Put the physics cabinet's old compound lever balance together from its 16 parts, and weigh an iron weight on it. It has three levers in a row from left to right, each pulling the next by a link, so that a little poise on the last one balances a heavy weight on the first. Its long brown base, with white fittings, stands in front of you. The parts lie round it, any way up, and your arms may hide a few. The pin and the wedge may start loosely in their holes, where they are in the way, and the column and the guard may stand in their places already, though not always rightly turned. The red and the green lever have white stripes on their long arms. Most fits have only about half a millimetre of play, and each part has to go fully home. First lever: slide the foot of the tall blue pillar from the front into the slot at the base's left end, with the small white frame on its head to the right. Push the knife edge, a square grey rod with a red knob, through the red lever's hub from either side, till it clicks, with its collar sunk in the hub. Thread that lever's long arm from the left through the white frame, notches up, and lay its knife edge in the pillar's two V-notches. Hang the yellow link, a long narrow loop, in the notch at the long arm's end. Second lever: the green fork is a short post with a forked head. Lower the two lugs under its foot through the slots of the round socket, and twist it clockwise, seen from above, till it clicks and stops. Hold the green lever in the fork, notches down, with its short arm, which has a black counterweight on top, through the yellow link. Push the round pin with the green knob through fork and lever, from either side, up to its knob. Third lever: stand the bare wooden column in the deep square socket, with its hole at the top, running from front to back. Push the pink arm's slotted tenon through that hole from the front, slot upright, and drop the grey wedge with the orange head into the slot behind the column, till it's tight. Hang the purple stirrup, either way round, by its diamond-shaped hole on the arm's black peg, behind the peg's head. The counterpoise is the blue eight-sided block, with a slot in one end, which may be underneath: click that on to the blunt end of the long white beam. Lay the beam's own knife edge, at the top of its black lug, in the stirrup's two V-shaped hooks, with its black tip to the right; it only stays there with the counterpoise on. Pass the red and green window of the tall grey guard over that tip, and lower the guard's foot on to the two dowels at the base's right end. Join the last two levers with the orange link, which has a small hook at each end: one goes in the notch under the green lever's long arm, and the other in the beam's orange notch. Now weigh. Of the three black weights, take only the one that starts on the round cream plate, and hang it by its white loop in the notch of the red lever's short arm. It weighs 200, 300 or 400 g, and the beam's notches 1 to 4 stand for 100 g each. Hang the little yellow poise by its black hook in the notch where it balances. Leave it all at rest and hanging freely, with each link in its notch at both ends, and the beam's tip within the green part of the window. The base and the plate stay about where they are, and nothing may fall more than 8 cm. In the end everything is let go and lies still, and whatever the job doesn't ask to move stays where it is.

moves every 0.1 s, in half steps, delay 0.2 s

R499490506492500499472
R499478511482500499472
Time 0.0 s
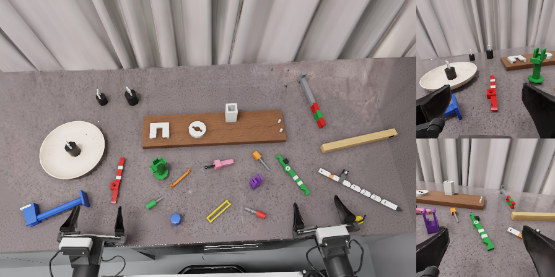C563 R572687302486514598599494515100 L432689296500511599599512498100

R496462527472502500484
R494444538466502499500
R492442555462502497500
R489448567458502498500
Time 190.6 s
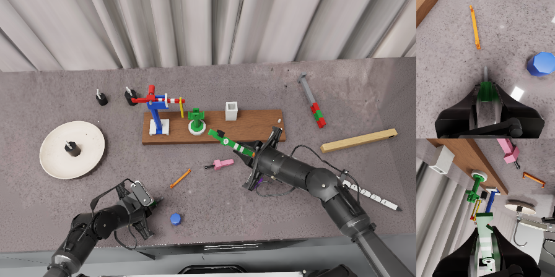C563 R518666327431543559450530419016 L461707300536584541555516418016

hold
L498484501
L498470501
L498458501
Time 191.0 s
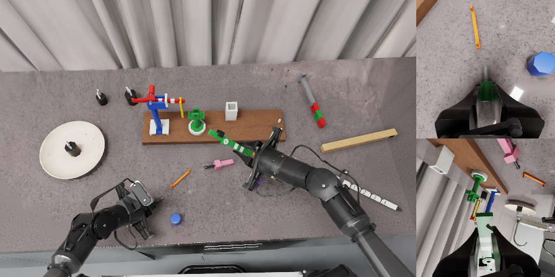C563 R518666327431543559450530419016 L461707300536584540555516418016

L498452501
L497466500
L497480500
L497492500
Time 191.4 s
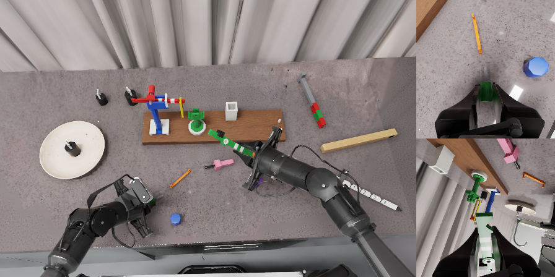C563 R518666327431543559450530419016 L461701300536585539554516417016

L498494501
L500494503
L500494503
L500494503
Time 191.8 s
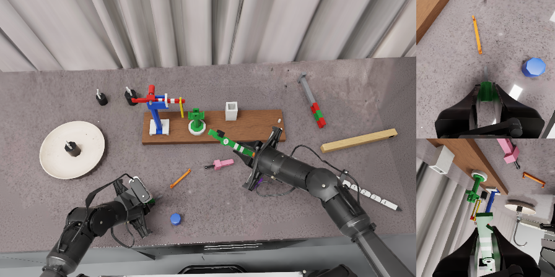C563 R518666327431543559450530419016 L461700300535585539554515417016

L500496503
hold
hold
hold
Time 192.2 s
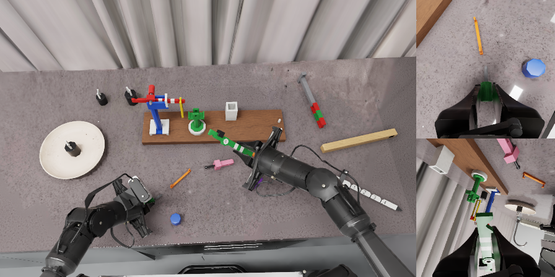C563 R518666327431543559450530419016 L461700300535585540555515418016

R504508515506504495490 L502492506501492494490
R507518528510508490490 L504484512500486490490
R511530550518514481490 L507470525500474484490
R515542564522516473490 L510460535499466480490
R517548570527518466490 L516454549497460477490
R519544569531518462490 L520452558497458477490
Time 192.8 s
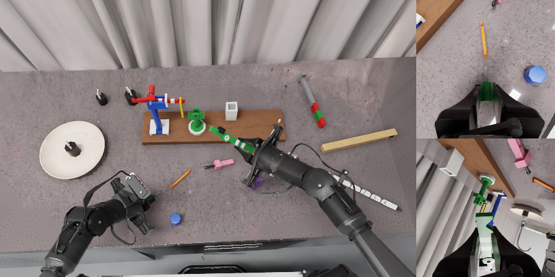C563 R519668332437543565447538424016 L462697302536583543563512423016

R517534563533516464490 L523454568497460480490
R516526559534514465490 L526456574498460481490
R512514544529510472490 L521468562500470487490
R511506537530508474490 L524472565501472489490
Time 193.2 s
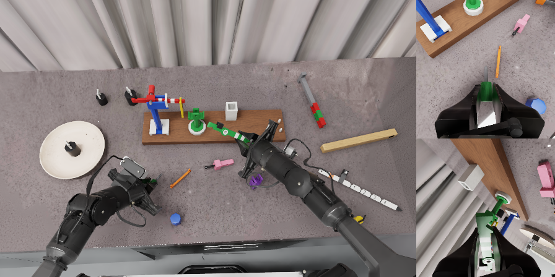C563 R521677342450543575449556434016 L465689312535580549580502440016

R509500534532506472490 L530472573503472490490
R509498534532508472490 L534470578504470492490
R505494532533506471490 L536472584507470492490
R504490530536504471490 L537476585508470494490
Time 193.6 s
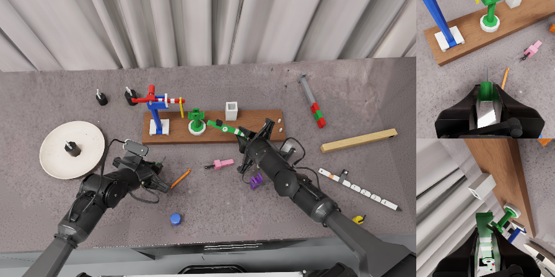C563 R522680347458539582454569444016 L469685322530580552589496455016

R502488529534504473490 L536476584509474493490
R497482525540504471490 L532480579511476494490
R493476523545502467490 L530480573511476494490
R488470520551502465490 L521480549512486496490
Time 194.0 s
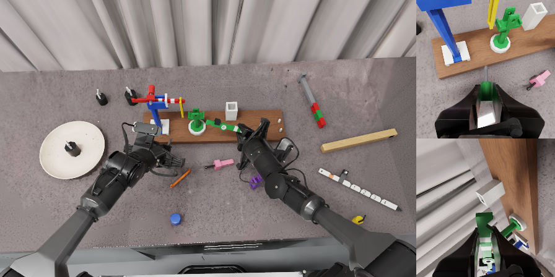C563 R523682351465534588462580454016 L474684336523580556596492472016

R482464516554500465490 L511480527512494498490
R479458509554498468490 L504478512511502501490
R475452504553496471490 L503474508511504501490
R473448501550494473490 L503474508511504501490
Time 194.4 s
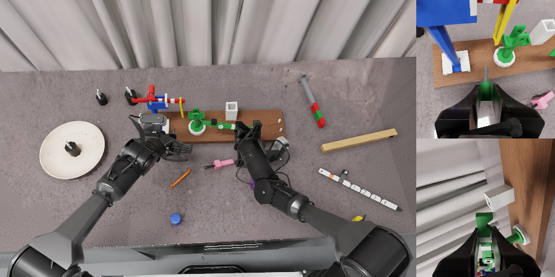C563 R522683354472523593475592470016 L477685343518579558598491482016

R470446501548494477490 L504474505511504501490
R467446513544494481490 L504478505511504501490
R465446523540494483490 L502480503508502501490
R471446521534494488490 L501484502
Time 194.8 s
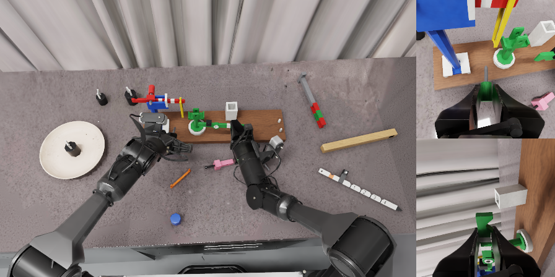C563 R519682356473510596487598485016 L477684343518578560598492481016

R476444521529494492490 L499492498
R482444522525494496490 L499496498
R486444524523496497490
R486446521523496497490
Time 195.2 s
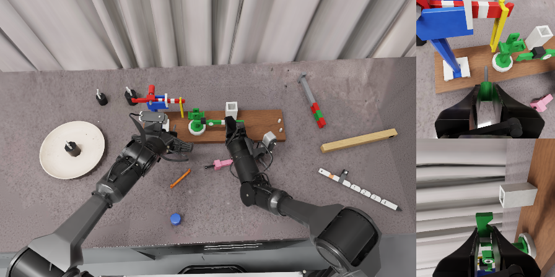C563 R515682360472506596492599492016 L477682344518576562598493480016

R487452513520496497490
R489454512520494497490
R490452513520494497490
R490450516520494497490
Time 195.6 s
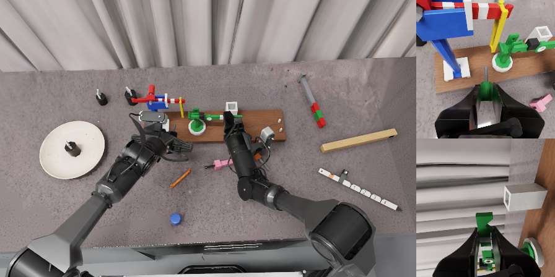C563 R514681363472504596492599494016 L477682344518576562598492480016

R487450513519494498490
R489450506519496498490
R491450505518496501490
R491450502520496499490
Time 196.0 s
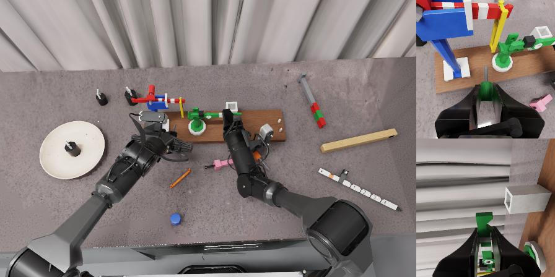C563 R514681365472504596493600494016 L477682344518576562598493480016

R491450502519496498490
R492450499519496498490
R492450499519494498490
R492452499517496499490
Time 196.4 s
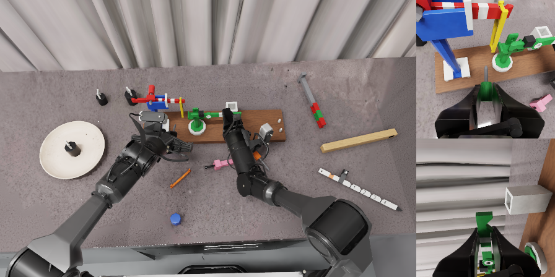C563 R514681365472504596493600494016 L477682344518576562598493480016

R493456498514496502490
R496468498510498503490
R502486496
R503496498
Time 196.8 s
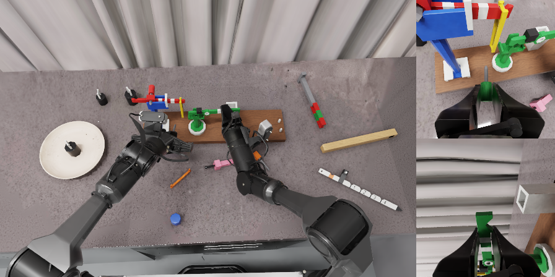C563 R512677366470498595494600500016 L477682344518576562598493480015

hold
R502504499
R502506499
R502506499
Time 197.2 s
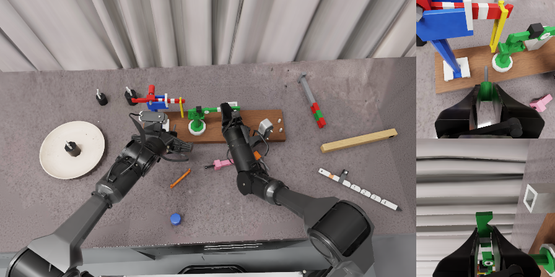C563 R512675366470496595494600502016 L477682344518576562598493480015

R502506499
R502506499
R502504499
hold
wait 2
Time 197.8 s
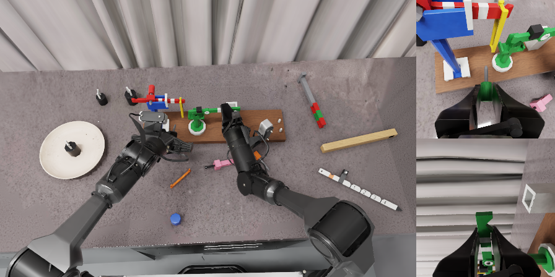C563 R513675366470496595494600502016 L477682344518576562598493480015

R497502505500502503490
R493500511499506506490
R493498511501506507490
R494498515
R495500519
R495500517
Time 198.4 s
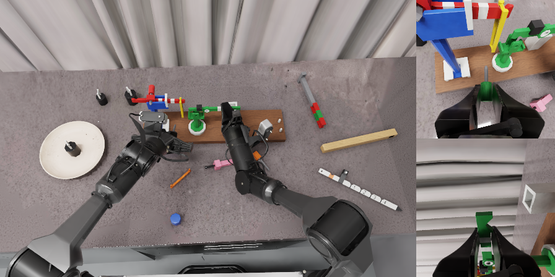C563 R512675367472496596490600501016 L477682344518576562598493480015

R497500512
R500502510
R499502508
R501502507
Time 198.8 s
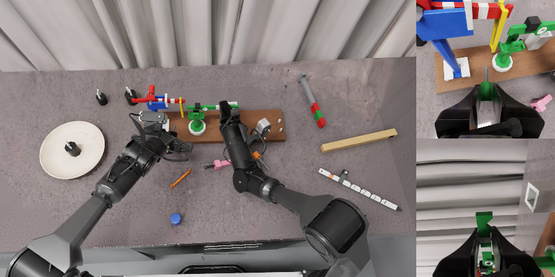C563 R511675368472495596489599502016 L477682344518576562598493480015

R501502507
R501502507
R501502504
hold
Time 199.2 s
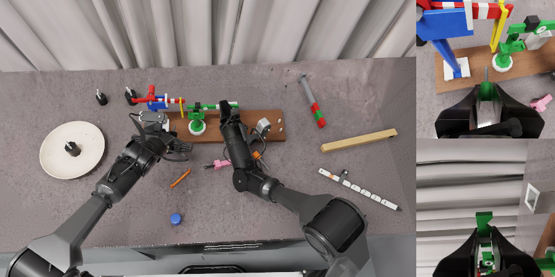C563 R512675368473495596489599502016 L477682344518576562598493480015

hold
hold
hold
hold
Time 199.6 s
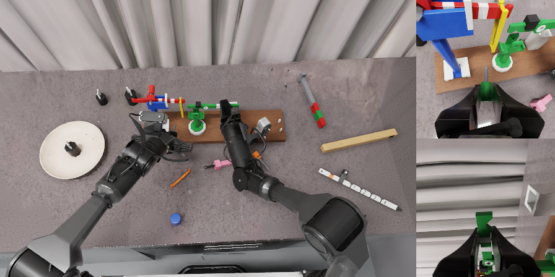C563 R512675369473495596490599502016 L477682344518576562598493480015

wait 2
R494502499
R489504499
R483504498
R482502496
R488500497
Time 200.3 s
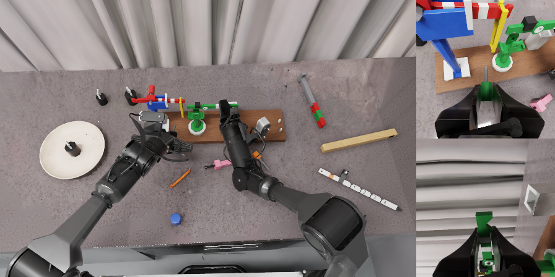C563 R511675369473496596491600502016 L477682344518576562598493480015

R493498498
R498496497
R498496497
R498496497
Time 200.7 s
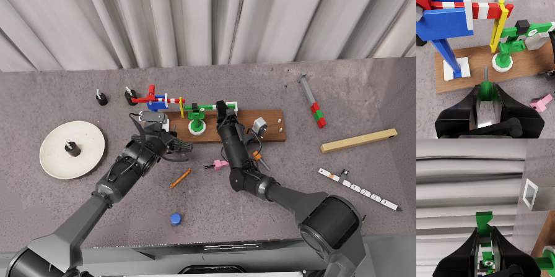C563 R509676369472496596492600502016 L477682344518576562598493480015

R499494498
R499496498
hold
hold
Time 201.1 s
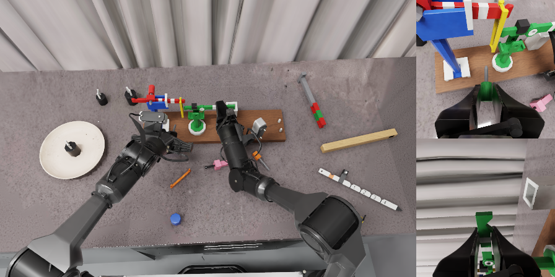C563 R509676369472496596491600502016 L477682344518576562598493480015

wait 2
R493500501
R487500500
R487500500
R487502500
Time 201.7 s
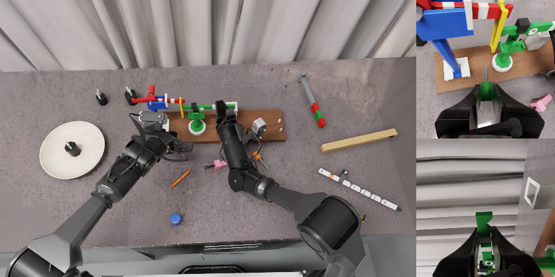C563 R509676369473495596490600502016 L477682344518576562598493480015

R484504500
R486504501
R487504503498500497490
R490506503
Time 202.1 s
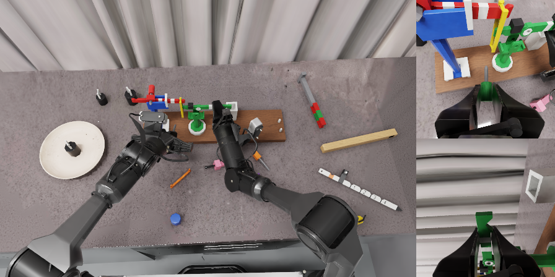C563 R506676369473495596490599502016 L477682344518576562598493480015

R494506502
R496508501
R496506501
R497506500
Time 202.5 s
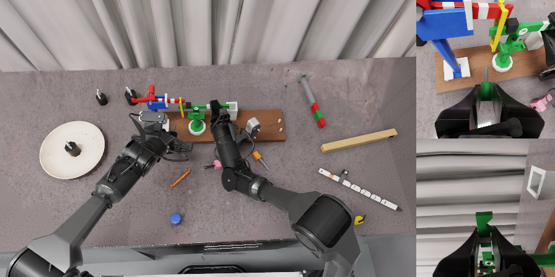C563 R505676369473495596491600503016 L477682344518576562598493480015

R497506500
R497506500
R497506500
R497504500
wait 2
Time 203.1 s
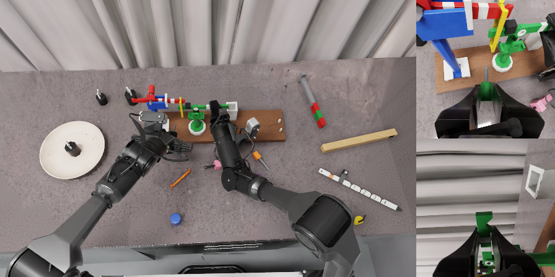C563 R505676369473496596491600502016 L477682344518576562598493480015

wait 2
R500504500500500497490
R500510500501500494490
R500514500502500493490
R499516498502500493490
R500510497
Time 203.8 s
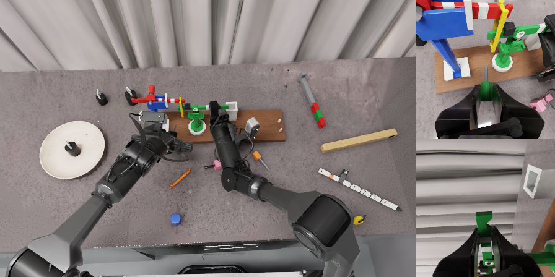C563 R505677369473497596493600501016 L477682344518576562598493480015

R503502498
hold
R503498498
R503498498
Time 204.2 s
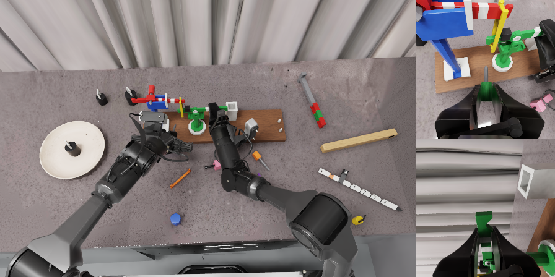C563 R504679369472498596494600500016 L477682344518576562598493480015

R503498498
hold
hold
hold
hold
